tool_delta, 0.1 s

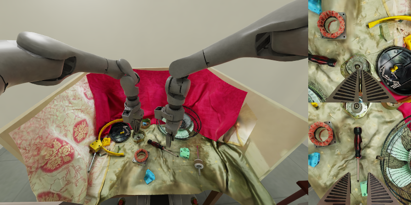R 89 520 404, 0 100 0, 51 0 86, 44. L -114 538 507, 0 100 0, -96 0 27, 4. Base. Camera 614, 0 54 84, 100 0 0

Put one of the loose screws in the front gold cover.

R500500500500500500501 L500501502500500500496 B500500500
